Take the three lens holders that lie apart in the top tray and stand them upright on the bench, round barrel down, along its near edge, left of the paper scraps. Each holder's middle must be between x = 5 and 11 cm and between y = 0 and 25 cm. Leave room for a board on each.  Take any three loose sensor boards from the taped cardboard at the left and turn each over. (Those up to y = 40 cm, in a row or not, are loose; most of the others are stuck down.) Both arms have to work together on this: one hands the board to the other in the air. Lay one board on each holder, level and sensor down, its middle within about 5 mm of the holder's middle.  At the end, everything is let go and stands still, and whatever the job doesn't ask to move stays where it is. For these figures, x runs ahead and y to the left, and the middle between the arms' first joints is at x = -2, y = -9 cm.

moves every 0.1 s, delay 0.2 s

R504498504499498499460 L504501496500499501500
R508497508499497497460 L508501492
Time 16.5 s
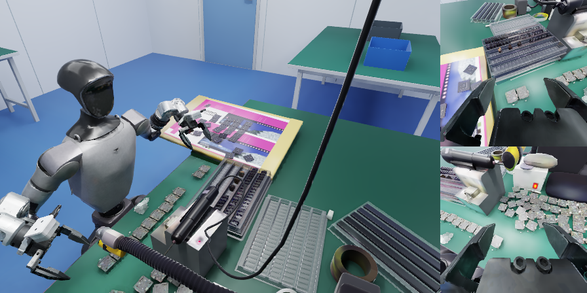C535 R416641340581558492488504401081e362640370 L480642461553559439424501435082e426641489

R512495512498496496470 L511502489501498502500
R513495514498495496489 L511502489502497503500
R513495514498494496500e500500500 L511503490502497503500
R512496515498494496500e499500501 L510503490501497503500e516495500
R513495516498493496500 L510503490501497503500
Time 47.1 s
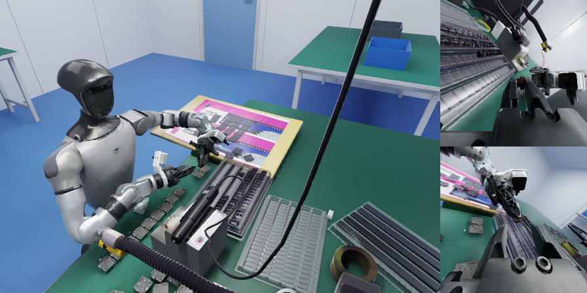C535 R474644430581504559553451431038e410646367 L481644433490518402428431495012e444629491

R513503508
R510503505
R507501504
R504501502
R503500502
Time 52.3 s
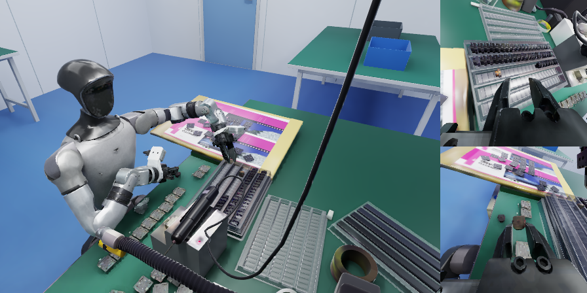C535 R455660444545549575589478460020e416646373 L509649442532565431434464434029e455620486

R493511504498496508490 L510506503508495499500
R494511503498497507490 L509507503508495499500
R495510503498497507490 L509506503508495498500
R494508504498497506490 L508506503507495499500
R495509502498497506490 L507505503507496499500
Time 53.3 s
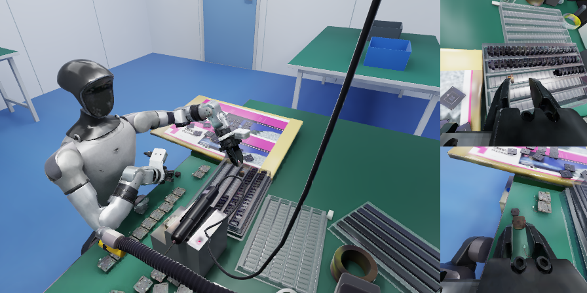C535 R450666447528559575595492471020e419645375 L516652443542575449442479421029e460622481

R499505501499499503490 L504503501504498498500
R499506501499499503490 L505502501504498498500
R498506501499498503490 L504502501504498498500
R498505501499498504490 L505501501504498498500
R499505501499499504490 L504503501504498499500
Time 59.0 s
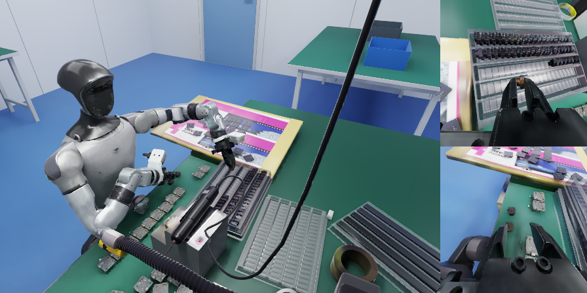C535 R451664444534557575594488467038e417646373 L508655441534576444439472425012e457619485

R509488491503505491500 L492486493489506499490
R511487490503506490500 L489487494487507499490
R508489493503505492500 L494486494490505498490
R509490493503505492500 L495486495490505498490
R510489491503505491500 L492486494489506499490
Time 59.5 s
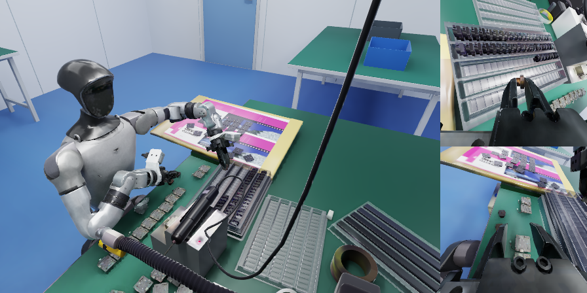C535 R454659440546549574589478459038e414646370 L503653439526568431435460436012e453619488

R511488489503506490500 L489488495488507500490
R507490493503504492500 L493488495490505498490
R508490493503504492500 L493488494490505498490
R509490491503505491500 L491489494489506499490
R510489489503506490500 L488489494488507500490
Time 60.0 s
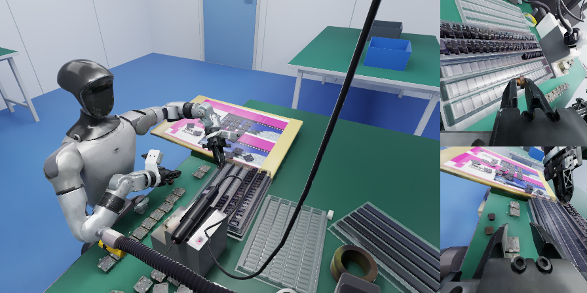C535 R458655437557540572582470452038e410646367 L498650438519558421431450447012e451620490

R507491492502504492500 L492490496490505499490
R508491493502504492500 L492490496491505499490
R509491492502505492500 L491490496490505499490
R510492491502505491500 L490491496490506500490
R509493491502505492500 L491490496490505500490
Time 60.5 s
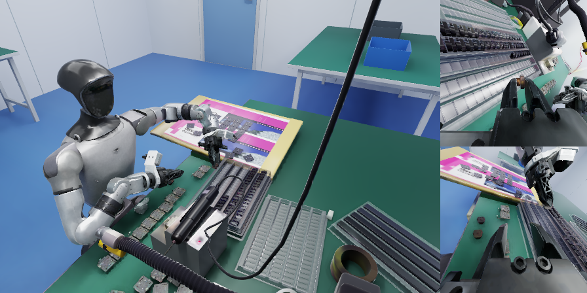C535 R461652433566530569575463445038e408646366 L493649436510548413429442460012e448622491

R509494492502504493500e492503500 L492491496491505500490
R508494493502504494500 L492493497492504500490
R509494492501504494500 L493493497492504499490
R508494493501504494500 L494494498493503499490
R507496493501504494500 L495493498493503499490
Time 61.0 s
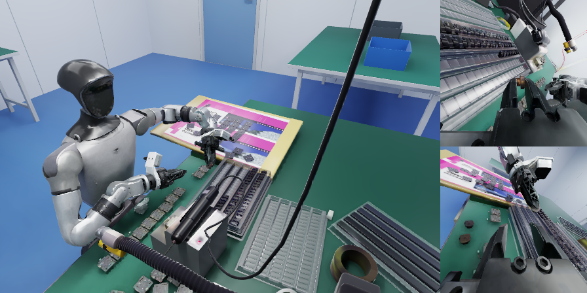C535 R465649431572520566567458439038e405647365 L488647435502537407428436473012e447624491

R506497494501503495500 L495494498494503499490
R505497495500502496500 L496494498495503499490
R505498496500502497500 L496495498495502499490
R505499496500503497500 L496496498496502500490
R506499496500503497500 L496497498496502500490
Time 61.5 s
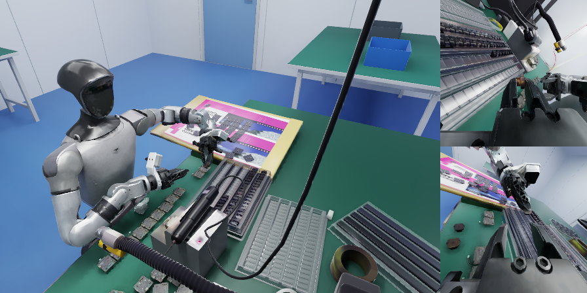C535 R467647429576514563562455436038e404647365 L485646434498530405427434481012e446625491

R505498497501502497500 L496496499496502500490
R505499498501502497500 L496496499495502499490
R505498498501502497500 L496496499496502499490
R505498498500502497500 L497496498496502499490
R504499498500502497500 L496496498496502500490
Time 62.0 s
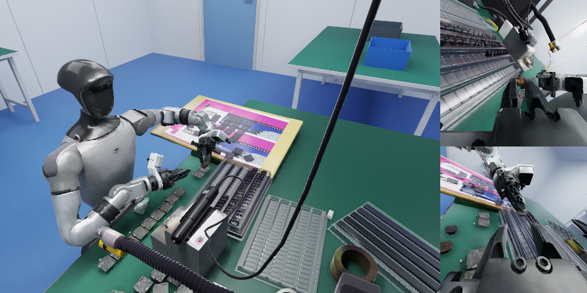C535 R469646428579510561558453433038e404648366 L483645433495525403428432487012e445626492

R504499498500502497500 L496497499496502500490
R504499498500501497500 L496496499496502500490
R504499498500501497500 L496497499496502500490
R504499498500501497500 L497497499496502500490
R503499498 L498498499497501499490
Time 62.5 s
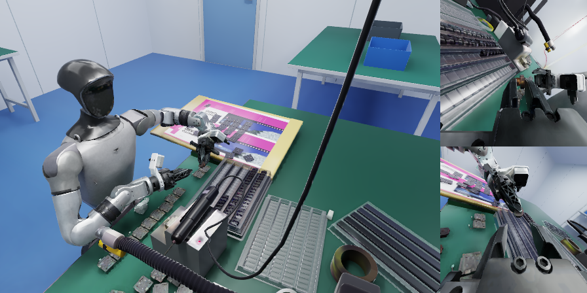C535 R471645427580507559554452431038e404648366 L482645433492521402428431492012e445627491

L500498500
L501497500
L501497500
L500497500
L500497500
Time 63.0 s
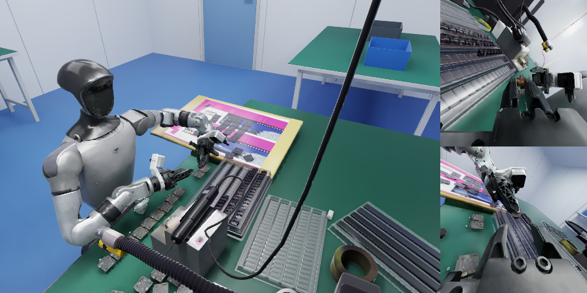C535 R471645427581505558553451431038e404648366 L481645433490518402428431494012e444628491

L500498500
L501498499
hold
hold
hold
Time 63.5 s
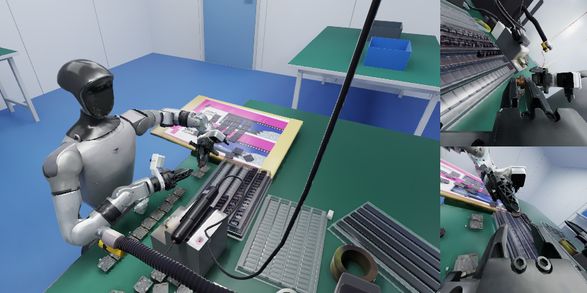C535 R472645427581505558553450431038e404648366 L481644433490518402427431495012e444628492

hold
R504499505
R508498509
R510498511
R511501510
R511502509
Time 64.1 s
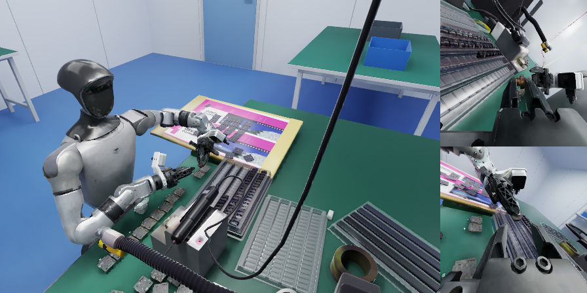C535 R473644429581504559552450431038e406648368 L481644433491517402427432495012e444628491

R511503508
R510503507
R510503506
R508502505
R506500505
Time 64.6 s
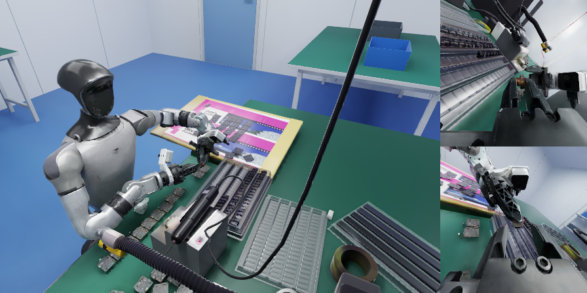C535 R478644432581505558552450431038e411648372 L481644433491518402427431495012e444628491

R503500503
R502500502
hold
R501499502
R500498502501500499473
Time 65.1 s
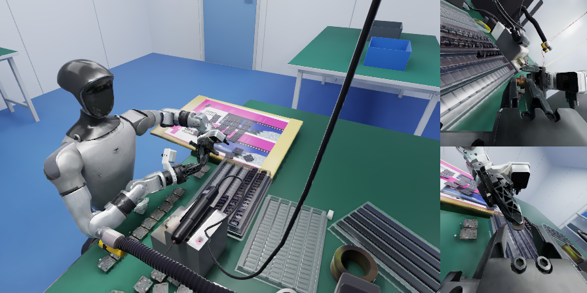C535 R480645433581505558552450431038e413648373 L481644433491518402427431495012e444628491

R500498502501500499473
R500499501501500500484
R500499500501500500492
R500499500501500500492
R500499500501500500492
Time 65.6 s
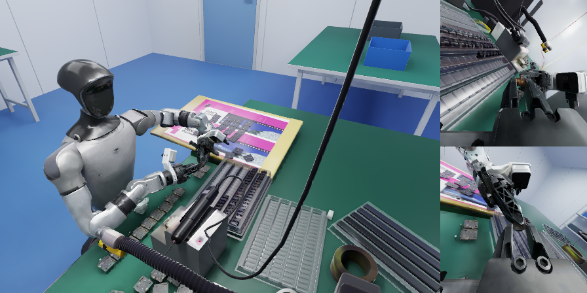C535 R480645434581505558552450431020e413648373 L481644433491517402427431495012e444628491

L500500500500500500519
L500500500500500500519
L500500500500500500514
hold
hold
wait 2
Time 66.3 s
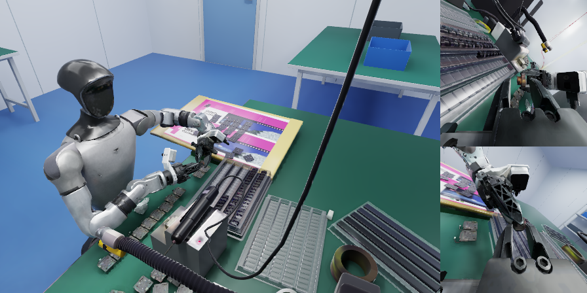C535 R480644434581504558552450430020e413648374 L481644433491517402427431495029e444628491

R500500500 L500499503500500500520
R500499500 L500497505500500500520
R500497500 L501496506500500500511
R500495500 L502495506
R500495500 L501496506
R500495501 L501496506
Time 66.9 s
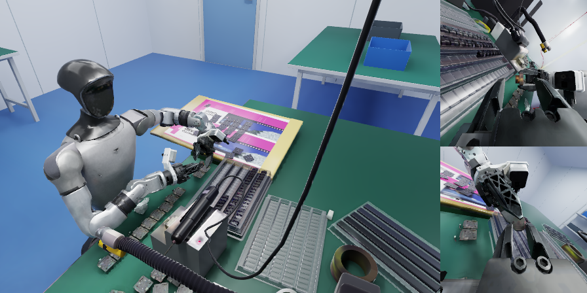C535 R480644434581505558552450431020e413648374 L481643434490517402428431495048e444627492

R500495501 L501496506
R499496501 L502496505
R499495501 L502496505
R499495501 L502497505
R500496501 L501497505
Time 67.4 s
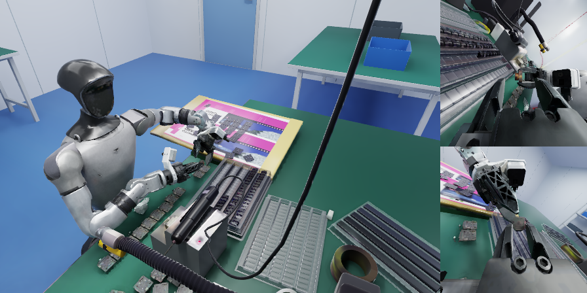C535 R480643434581505558552450431020e413648374 L481642436490516402428431496048e444626492

R500496501 L501497505
R500496501 L501497505
R500496501 L502497505
R499495501 L502497505
R500496501 L501497505
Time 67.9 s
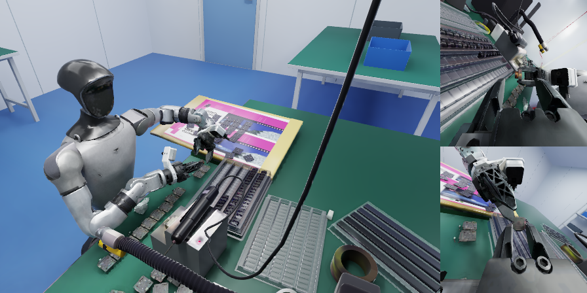C535 R480642434581505558552450431020e413648373 L481641437490516402428431496048e444625493

R500497501 L501498504
L501498502
L501499501
hold
hold
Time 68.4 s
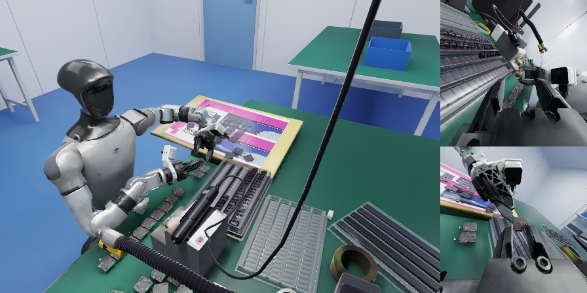C535 R480641434581504558552450431020e414648374 L481640438490516402428431496048e444624493

hold
hold
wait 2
L502503503502499499500e499500501
L506510512505494498500e494502502
L512521527510487496500e486504505
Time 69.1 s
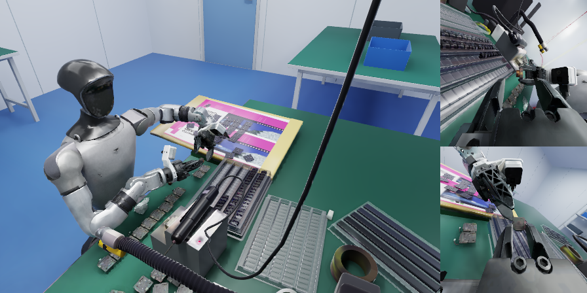C535 R480641434581504558552450431020e414648374 L482640438491517402428431495048e443624493

L517530544516480493500e477506508
L518535563522474491500e470505509
L514536582528470490500e464502510
L507532600535468490500e459497509
L496523613540467491500e458492507
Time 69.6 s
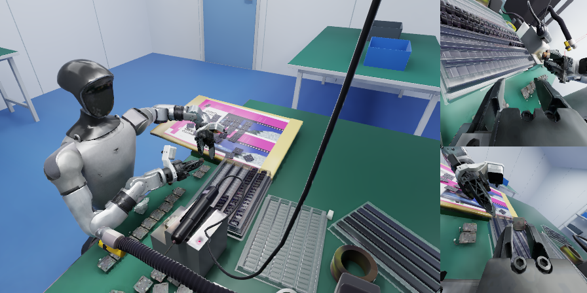C535 R480641434581504558552450431020e414648374 L486652456516539409430440462048e435625496

L484511620542468493500e458487505
L472498618542471496500e461484503
L467486605539476498500e467483500
L467482584532481500500e474485499
L475484556522487500500e483489499
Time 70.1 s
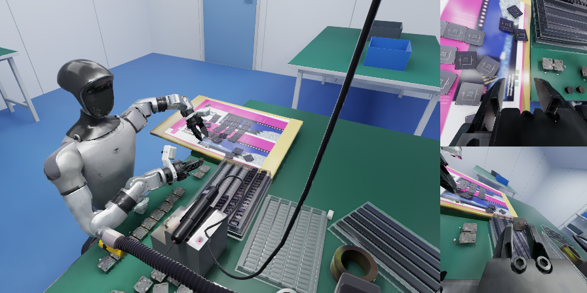C535 R480641434581504558552450431020e414648374 L479660504552576461457485411048e418621499

L486491529511493500500e491494499
L493497512504497500500
L495500506
L495501505
L494501504
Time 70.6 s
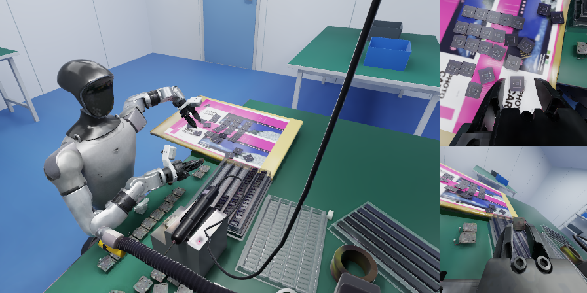C535 R480641434581504558552450431020e414648374 L473655521557581487469506405048e412617498

L495501504
L496501503
L497500502
L498500501
hold
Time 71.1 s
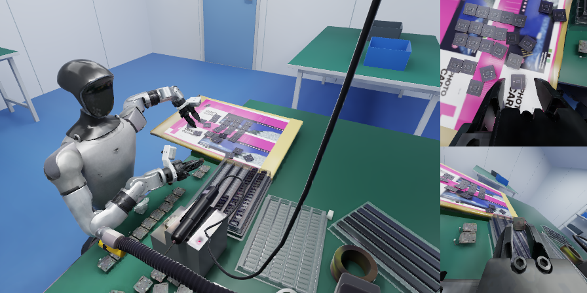C535 R480641434581504558552450431020e414648374 L472655522557582488470507405048e411617498

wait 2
R499501501e500500499
R495505504499497503490e502498497
R490511508499493508490e504495494
R483518512498490513490e506492491
R477524514497487517490e507490489
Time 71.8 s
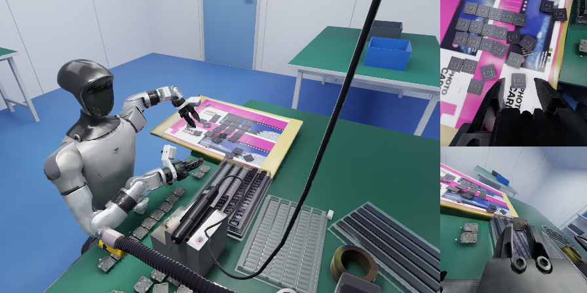C535 R480642435580506560554451432020e415647373 L472655523556582488470507405048e411617498

R470529515495485521490e508488488
R464532513494484524490e509486487
R458536510492483526490e509484487
R453537505491484527490e508483487
R451536500490485527490e507484488
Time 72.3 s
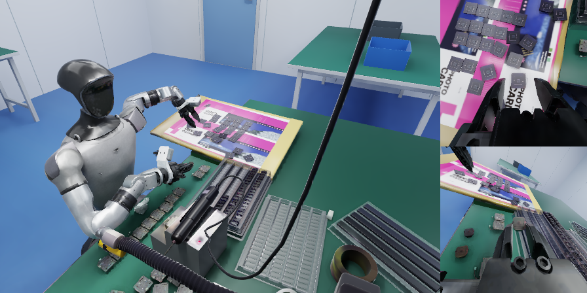C535 R468651440561529573578465449020e418642368 L472655523556582488470507405048e411617498

R450532495489486526490e506484489
R454527492489488524490e506485491
R459522490490490521490e505487492
R468517490492493517490e503490494
R479511492495496512490e501494495
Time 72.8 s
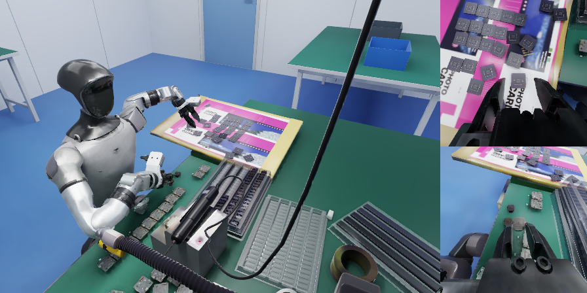C535 R449664440529557577595490472020e422635363 L472655523556582488470507405048e411617498

R490506495498499506490e500497497
R497503497
R500502498
hold
hold
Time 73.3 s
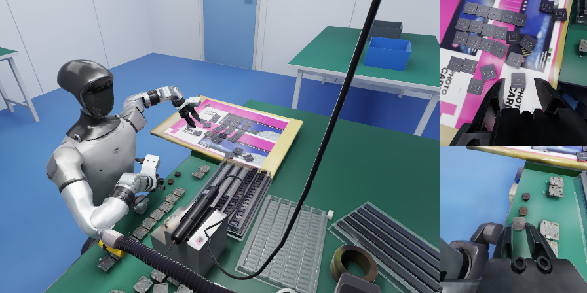C535 R441667438517564575597500477020e422632362 L472655523556582488470507405048e411617498

R501505499 L500506500500500501500
R501510499 L500512501501500502500
R501514500 L500518501501500503500
R503515499 L500519501501501504500
R504515499 L500520501501501504500
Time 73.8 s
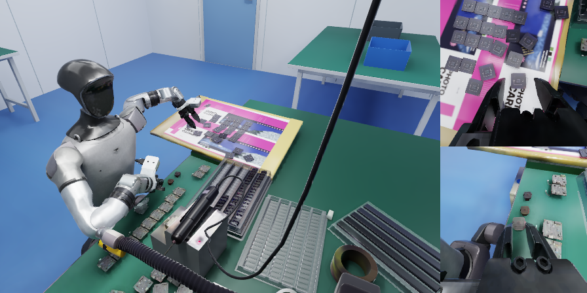C535 R441669438516564575597502477020e422633362 L472657523556582489470507405048e412618498

R504515499 L500519501502501504500
R504514499 L501518501502501503500
R504513499 L501517501501501503500
R503510499 L501512501
R503508499 L500509500
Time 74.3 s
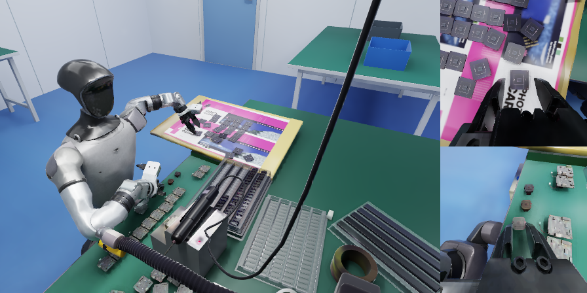C535 R441675438516564575597502477020e420635362 L471665523552585490470507405048e413620498

R503508499 L501508499
R503507499 L502506499
R502505499 L501505499
R502503499 L500504500
R502502499 L501503499
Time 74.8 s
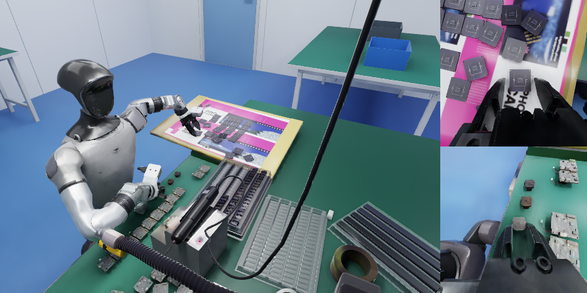C535 R441678438517564575597502477020e420636363 L471668523551586490469507405048e414622498

R502502499499500499519 L501502499500501500478
R502502499499500500519 L501502499500501500478
R502502499499500500513 L501502500501500500488
R501501499 L500502500501500500491
L500502500501500500491
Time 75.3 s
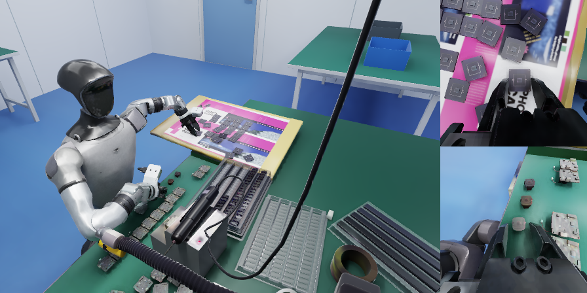C535 R441678438517564575597502477036e420637363 L472668523551586489468507405036e414622498

L500502500500500500491
hold
R501493500500500500517 L500495500
R501487500500500500517 L500490500
R499482501501500500510 L501484500
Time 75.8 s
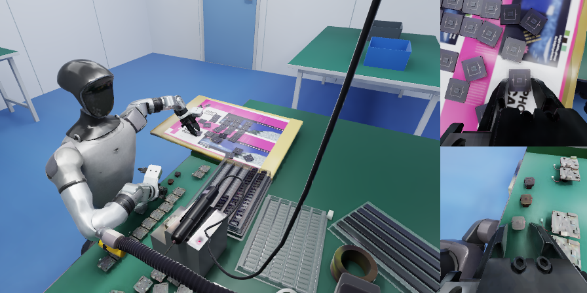C535 R442678438517565574597502477041e420636363 L472668523551585489468507406036e414622498

R497482501 L502480499
R498482501 L503479497
R499483500 L502480497
R498489500 L503485497
R498495500 L503491498
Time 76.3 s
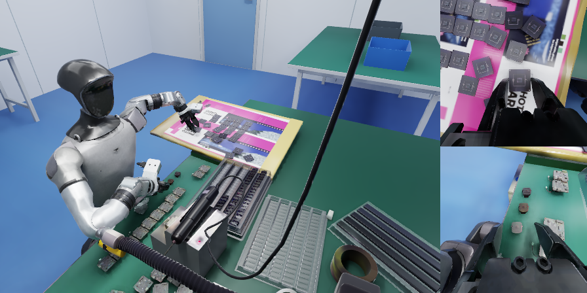C535 R442671438517564575597500477054e422634362 L471663524550586491469508405036e414619498

R499498500 L502495498
L501497498
L501497498
L501497498
L501498499
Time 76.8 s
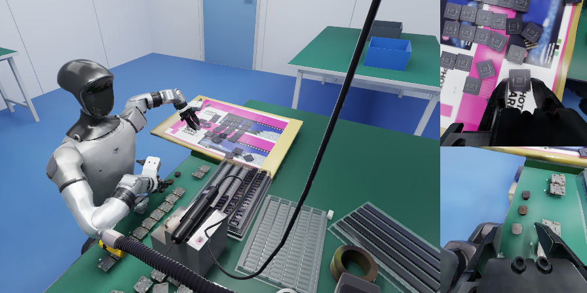C535 R442669438517564575597501477054e422633362 L471661524550586491469508405036e414618499

hold
hold
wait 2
R500498502502501502500e499501501
R500490507508502508500e498504501
R502478514517504517500e495508503
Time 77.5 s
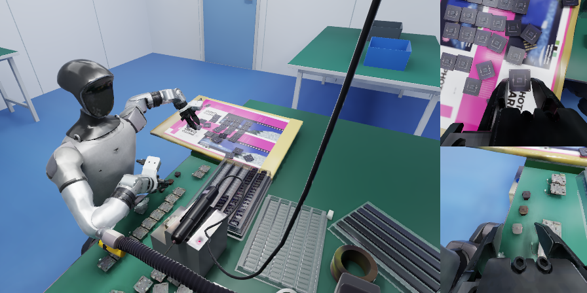C535 R442669438517564575597502477054e422633362 L472660523551586490469507405036e414618499

R506461519527505525500e493512504
R513441519538506529500e492514505
R523422511547507530500e490514505
R532408496555508528500e489515505
R540400477559509523500e488514506
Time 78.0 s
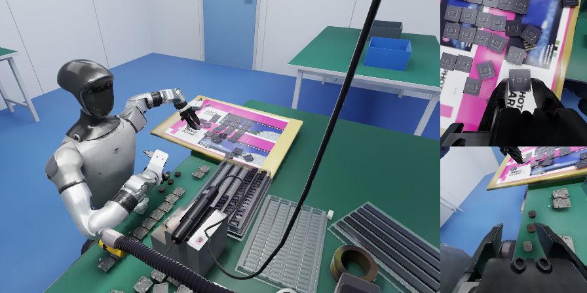C535 R443655444506538592590539479054e419637363 L472660524551586490469507405036e414617499

R542404457559510517500e488513505
R539416444554510511500e489511505
R531436443544510506500e491509504
R520459457530507503500e494506503
R509480477515504501500e497502501
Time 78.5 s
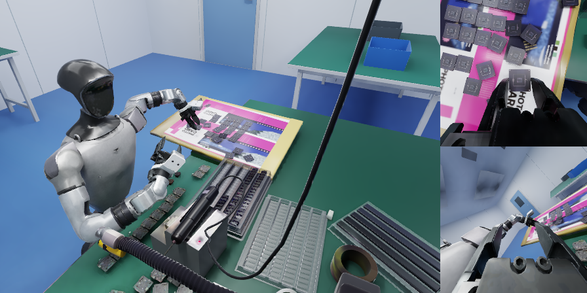C535 R459617431518461590573567514054e414643366 L472660524551586490469507405036e414617499

R503493492506501500500
R500498498
hold
hold
hold
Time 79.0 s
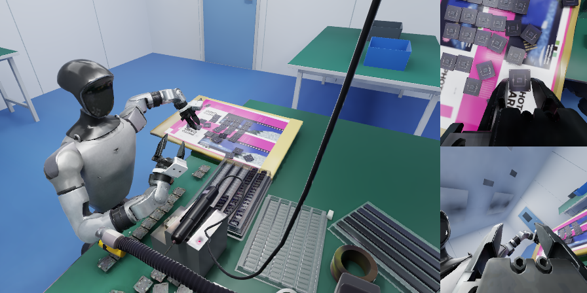C535 R462609423522445580574563523054e413644366 L472660524551586490469507405036e414618499

L504500495500502499490e500501500
L514500481497508495490e502505500
L529498458493518489490e505511499
L540495434489528482490e509517498
L544486413486536476490e512521497
L541473395483543470490e515524495
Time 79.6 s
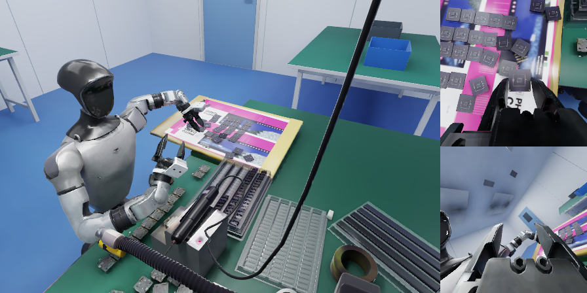C535 R462610423522444580574564524054e413644366 L478659515556580479457506410036e415620498

L532458383481547465490e519525493
L515443378479549461490e521526491
L495431381478549458490e523525490
L475424391477547456490e524523488
L457422408476545456490e524520487
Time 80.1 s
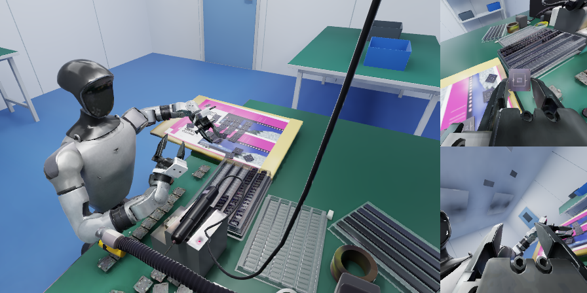C535 R462610423522444580573564524054e413644366 L493642469554537424416521451036e423630496

L444427427476542459490e524516487
L439437447478537463490e522513487
L441450464480531469490e519510488
L450463478484524476490e515508490
L466477488489516485490e510505493
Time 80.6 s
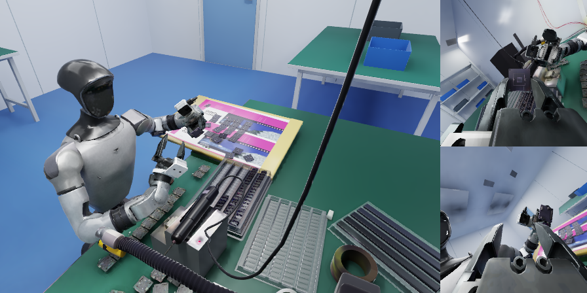C535 R462610423522444580573564524054e413644366 L475611435504486401425565488036e433638491

L482489494494509493490e505503496
L492496497497504498490
L496498497498503499490
L496498498
L497498498
